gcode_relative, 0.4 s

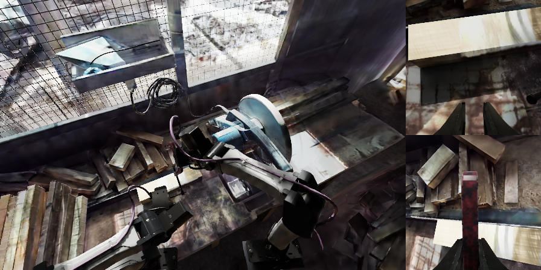R 316 109 232, 47 57 -67, 43 -81 -39, 12. L 160 171 123, 67 13 -73, 19 -98 0, 15. Camera -106 30 875, 62 -3 -78, -7 -100 -2

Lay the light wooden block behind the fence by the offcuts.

T1 G91 G1 X5.7 Y0.5 Z24.3 A-1.5 B-5.8 C-0.7 S0.0
T2 G91 G1 X19.3 Y16.1 Z3.6 A-1.8 B3.1 C-8.7 S7.5
